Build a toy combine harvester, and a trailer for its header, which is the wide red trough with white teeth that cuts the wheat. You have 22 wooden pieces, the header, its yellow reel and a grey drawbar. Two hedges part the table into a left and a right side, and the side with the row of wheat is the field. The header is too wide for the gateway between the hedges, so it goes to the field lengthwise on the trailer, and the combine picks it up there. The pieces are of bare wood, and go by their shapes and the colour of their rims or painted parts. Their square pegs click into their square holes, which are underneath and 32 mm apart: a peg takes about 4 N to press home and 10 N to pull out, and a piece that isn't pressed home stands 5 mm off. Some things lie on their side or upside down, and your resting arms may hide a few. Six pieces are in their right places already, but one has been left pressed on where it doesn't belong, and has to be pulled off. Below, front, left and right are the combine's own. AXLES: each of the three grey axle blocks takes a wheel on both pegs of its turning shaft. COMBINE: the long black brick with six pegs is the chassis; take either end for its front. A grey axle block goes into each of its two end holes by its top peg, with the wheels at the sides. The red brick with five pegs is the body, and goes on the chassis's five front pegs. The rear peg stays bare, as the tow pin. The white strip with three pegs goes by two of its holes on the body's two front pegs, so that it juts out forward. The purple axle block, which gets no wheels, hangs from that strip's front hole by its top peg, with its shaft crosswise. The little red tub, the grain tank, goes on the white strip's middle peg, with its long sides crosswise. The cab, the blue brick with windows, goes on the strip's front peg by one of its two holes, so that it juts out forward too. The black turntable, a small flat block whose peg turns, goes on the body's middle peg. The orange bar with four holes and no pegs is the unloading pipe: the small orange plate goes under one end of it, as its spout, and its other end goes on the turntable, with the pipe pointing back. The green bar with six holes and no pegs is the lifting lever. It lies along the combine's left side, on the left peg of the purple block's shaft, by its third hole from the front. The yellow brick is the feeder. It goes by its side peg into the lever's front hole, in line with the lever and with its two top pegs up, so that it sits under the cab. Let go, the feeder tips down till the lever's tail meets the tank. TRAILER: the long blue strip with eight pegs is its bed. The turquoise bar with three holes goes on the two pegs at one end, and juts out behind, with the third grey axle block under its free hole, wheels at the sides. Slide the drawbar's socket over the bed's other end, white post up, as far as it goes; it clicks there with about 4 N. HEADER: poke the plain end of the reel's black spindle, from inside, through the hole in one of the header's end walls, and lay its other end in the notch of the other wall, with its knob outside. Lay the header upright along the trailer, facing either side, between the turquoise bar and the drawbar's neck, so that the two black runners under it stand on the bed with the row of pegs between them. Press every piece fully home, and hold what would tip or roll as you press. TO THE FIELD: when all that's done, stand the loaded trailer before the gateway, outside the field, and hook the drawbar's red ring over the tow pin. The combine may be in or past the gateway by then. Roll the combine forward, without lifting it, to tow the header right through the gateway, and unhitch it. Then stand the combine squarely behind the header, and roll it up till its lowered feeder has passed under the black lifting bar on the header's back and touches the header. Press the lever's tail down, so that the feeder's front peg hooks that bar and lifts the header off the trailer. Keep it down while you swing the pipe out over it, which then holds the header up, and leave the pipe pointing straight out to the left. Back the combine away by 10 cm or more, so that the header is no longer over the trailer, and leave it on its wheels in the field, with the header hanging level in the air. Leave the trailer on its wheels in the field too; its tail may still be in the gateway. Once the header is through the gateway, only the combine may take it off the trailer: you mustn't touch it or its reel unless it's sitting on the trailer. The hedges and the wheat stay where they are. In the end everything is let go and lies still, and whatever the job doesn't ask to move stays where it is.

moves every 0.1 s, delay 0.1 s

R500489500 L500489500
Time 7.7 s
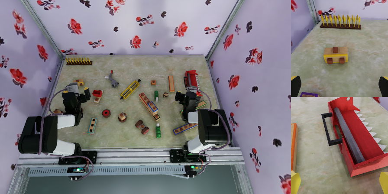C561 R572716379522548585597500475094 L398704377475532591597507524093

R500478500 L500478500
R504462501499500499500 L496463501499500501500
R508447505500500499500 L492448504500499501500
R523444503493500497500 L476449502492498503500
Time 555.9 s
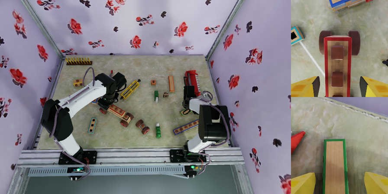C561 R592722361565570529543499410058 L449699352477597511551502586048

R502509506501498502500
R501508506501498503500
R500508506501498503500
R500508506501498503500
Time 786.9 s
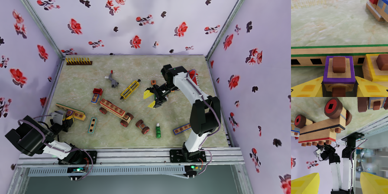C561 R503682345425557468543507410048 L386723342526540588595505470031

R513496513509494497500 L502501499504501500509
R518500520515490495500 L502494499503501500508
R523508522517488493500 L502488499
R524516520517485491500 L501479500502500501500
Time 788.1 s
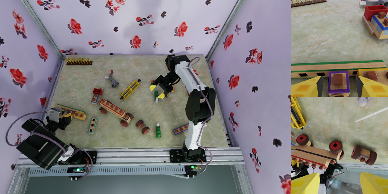C561 R516690363446581476575534443048 L387713341527541587595502470040

R531523522514477487500 L495499503502500503500
R532524521513477487500 L495499503502500503500
R532524521512476487500 L495499503503500504500
R533524521511476487500 L495499503503500504500
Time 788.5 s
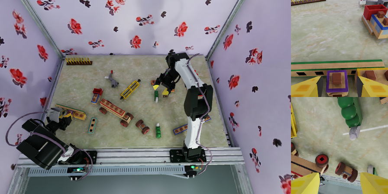C561 R523696370458588479588533465048 L387713341527542587595501470040

R534524522511475486500 L495499503503500504500
R533525520510476486500 L495499503503500504500
R530523517508479487500 L495499503503500504500
R526521517507482489500 L495499503503500504500
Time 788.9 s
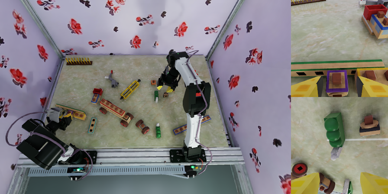C561 R531702376473594481596525491048 L387713341527542587595501470040

R521516516506486492500 L495499503503500504500
R518515515506489493500 L496499503502500503500
R515515514505491494500 L497500502
R513516514505493494500
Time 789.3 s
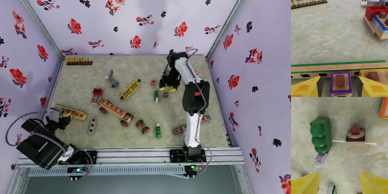C561 R534705378480596481598521502048 L386712342526541588595505470040

R513517514504494494500
R512518513504494495500
R512518512503494495500
R513519511503494495500
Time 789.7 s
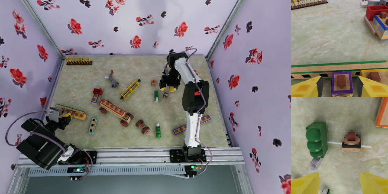C561 R535707379482597483598519508048 L386712342525541588595505470040

R512517509502496495500
R511515508502497496500
R510514506501498496500
R509514505500499496500
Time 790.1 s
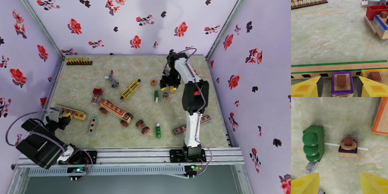C561 R536708380483597484598518510048 L386712342525541588595505470040

R509513505500499496500
R508513505500499496500
R508512505500499496500
R508512505500499497500
R508512505500499497500
R508512505500499497500
R508512505500499497500
R508512505500499497500
R507510505500499497500
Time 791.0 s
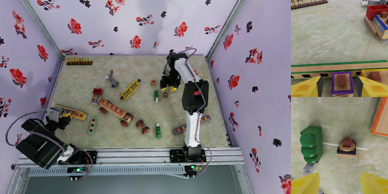C561 R537709381484597484598518511048 L386712342525541588595505470040

R505506503
R502502502
hold
hold
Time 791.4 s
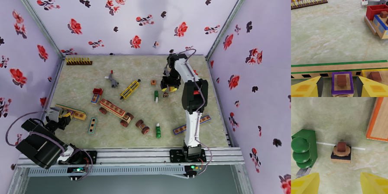C561 R538711382486598483598516511048 L386712342525541588595505470040

hold
R500508499
R500516498501501500500
R500521496
R499518498
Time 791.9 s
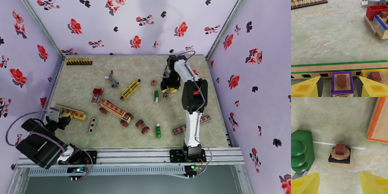C561 R539715380487597482598515511048 L386712342525541588595505470040

R498512502504501500500
R497505504505501501500
R497502503504501501500
R496501503504501500500
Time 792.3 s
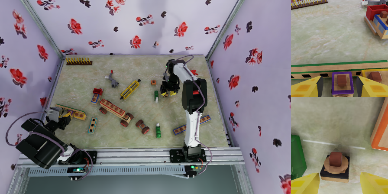C561 R539722379487597482598515511048 L386712342525541588595505470040

R496501502503501500500
R496501500
R496501500
R496502499
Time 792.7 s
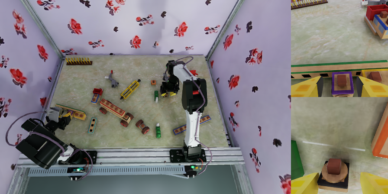C561 R539724379487598483598515511048 L386712342525541588595505470040

R496499500
R497497500
R497496500
R497496500
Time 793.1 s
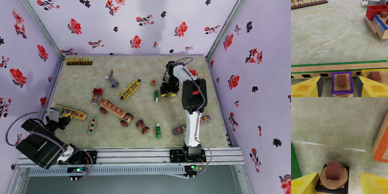C561 R539725380487598483598515511048 L386712342525541588595505470040

R497495499
R497495499
R497495499
R497495499
R497495499
R497495499
R497495499
R498495499
R497494500
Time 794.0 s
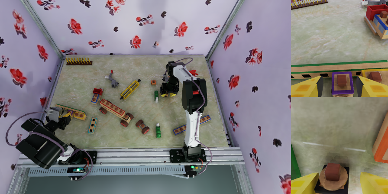C561 R539726379487598483598515510048 L386712342525541588595505470040

R497494501
R497494501
R496491502503500501500
R495488502504500501500
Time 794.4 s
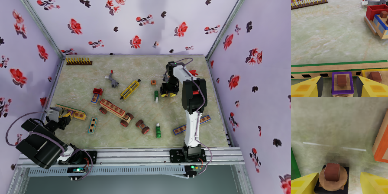C561 R539726379487598483598515510048 L386712342525541588595505470040

R495488502504500501500
R495487502504499501500
R496489502503499501500
R498492501502499501500
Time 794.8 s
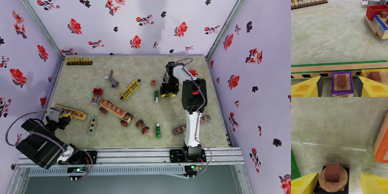C561 R539726379487598483598515510048 L386713342525541588595505470040

R498493501
R498493501
R498493501
R498493501
R498493501
R498493501
R498493501
R498493501
R498493502
R498494502
R499496501
R499498501
R499498501
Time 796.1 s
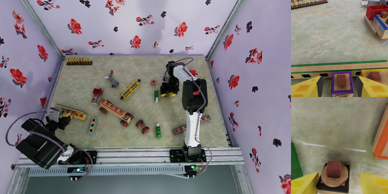C561 R539724379486598485598515510048 L386713342525541588595505470040

R499498501
R499498501
R499498500
R499498500
R499498500
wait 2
R499499500500499500460
R499499500500500500460
R500500500500500500469
R500500500500500500469
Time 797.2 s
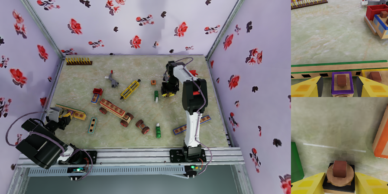C561 R538724379486598485598515510033 L386713342525541588595505470040

R500500500500500500469
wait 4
R500492500
R500485500
R497468501502499501490
R494452501504498501490
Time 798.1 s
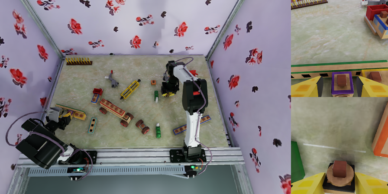C561 R538723380486598486598515510033 L386713342525541588595505470040

R483446501509494503490
R474448499513491505490
R467463497514488507490
R465477499515487508490
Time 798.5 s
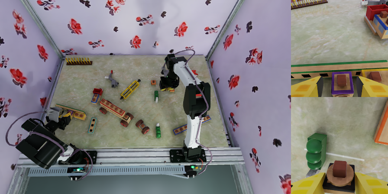C561 R533707382484599498597516518033 L386713342525541588595505470040

R463491502516487510490
R461498506518487511490
R458498510521486512490
R455495513524486513490
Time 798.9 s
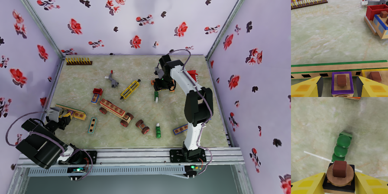C561 R523704378478597508592518533033 L386713342525541588595505470040

R454493515525486514490
R454492516526486515490
R455492515526486516490
R455491514527486516490
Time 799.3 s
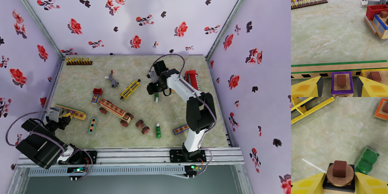C561 R510705376465591524584519551032 L386713342525541588595505470040

R455490511527486517490
R454487510528485517490
R455486507528485518490
R456484505529485518490
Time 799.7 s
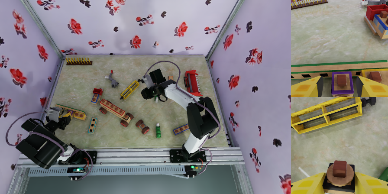C561 R500707373452581534574516566032 L386713342525541588595505470040

R458484501529486519490
R459482499529486520490
R460483496529485520490
R462483494530485521490
